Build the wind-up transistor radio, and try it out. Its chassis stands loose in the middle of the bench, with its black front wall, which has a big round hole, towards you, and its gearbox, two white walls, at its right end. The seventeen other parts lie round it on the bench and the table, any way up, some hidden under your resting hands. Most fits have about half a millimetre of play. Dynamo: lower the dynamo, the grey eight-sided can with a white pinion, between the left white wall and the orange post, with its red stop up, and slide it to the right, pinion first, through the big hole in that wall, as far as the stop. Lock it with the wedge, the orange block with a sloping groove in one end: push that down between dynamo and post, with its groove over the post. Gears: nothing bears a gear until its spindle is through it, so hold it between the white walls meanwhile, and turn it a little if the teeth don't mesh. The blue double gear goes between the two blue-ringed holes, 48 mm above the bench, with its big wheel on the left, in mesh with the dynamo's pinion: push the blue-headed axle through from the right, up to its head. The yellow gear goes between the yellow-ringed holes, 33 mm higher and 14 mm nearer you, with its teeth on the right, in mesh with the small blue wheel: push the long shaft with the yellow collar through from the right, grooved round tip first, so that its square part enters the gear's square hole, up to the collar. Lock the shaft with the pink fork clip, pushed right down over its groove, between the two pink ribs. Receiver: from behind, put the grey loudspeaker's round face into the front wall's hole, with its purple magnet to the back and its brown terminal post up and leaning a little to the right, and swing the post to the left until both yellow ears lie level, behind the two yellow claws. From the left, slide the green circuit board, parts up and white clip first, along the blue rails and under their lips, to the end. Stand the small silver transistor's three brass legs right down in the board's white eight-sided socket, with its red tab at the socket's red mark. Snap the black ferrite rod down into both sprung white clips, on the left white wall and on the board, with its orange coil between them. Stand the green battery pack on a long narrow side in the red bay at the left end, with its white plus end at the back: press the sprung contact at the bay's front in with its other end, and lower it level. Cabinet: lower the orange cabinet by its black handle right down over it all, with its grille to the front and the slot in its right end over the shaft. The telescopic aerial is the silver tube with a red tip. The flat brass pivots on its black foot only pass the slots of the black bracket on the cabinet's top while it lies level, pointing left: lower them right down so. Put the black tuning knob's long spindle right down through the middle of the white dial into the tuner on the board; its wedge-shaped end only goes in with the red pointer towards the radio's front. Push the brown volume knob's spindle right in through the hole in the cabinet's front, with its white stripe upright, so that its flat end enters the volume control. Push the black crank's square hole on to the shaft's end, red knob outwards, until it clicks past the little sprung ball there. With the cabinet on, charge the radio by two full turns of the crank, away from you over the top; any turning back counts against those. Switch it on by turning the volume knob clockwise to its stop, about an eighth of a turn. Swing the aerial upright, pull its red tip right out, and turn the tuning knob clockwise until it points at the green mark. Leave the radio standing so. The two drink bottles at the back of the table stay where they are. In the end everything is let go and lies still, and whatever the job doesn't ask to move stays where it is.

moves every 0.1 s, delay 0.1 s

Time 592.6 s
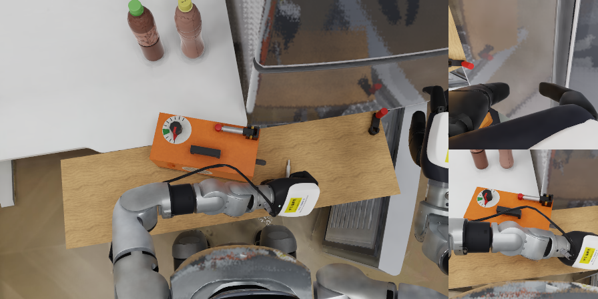C579 R595656302502560580498420560039e583613219 L541722271511594534597497477041e461663255

L499507500
L498507500
L498507500
L499507499
L500500500500500500500
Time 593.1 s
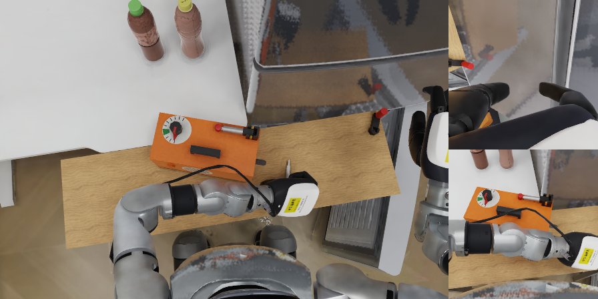C579 R595656302502560580498420560039e583613219 L542723271511593534597497477042e461664254

hold
L499500499
hold
L498500499499499500481
L496502499498498501481
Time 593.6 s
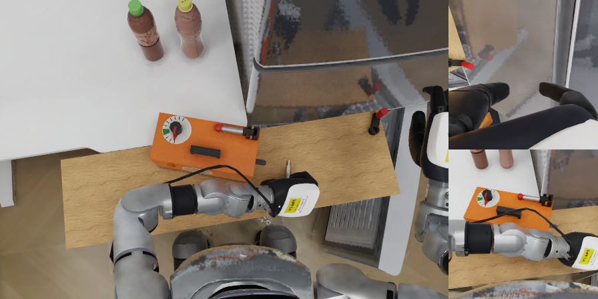C579 R595656302502560580498420560039e583613219 L542723271511593534597497477039e461664255

L497502499498498501490
L498501499
hold
hold
hold
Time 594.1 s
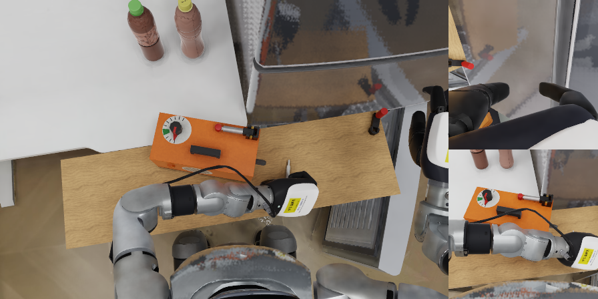C579 R595656302502560580498420560039e583613219 L541723272510593535597498477028e461664254

L499501499499499500475
L499501499499499500475
L499501499499500500483
L499500500500500500483
L499501500500500500483
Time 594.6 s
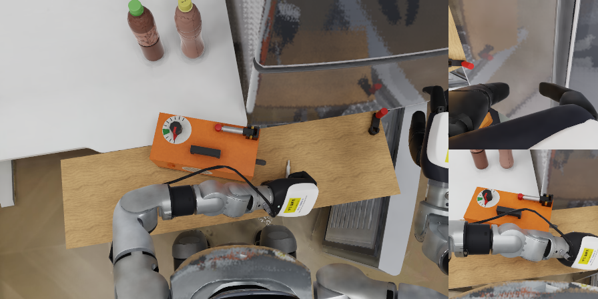C579 R595656302502560580498420560039e583613219 L541723271510594534598497478023e461664254

L500500500
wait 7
L500497500
L500493500
L500489500
L501487501
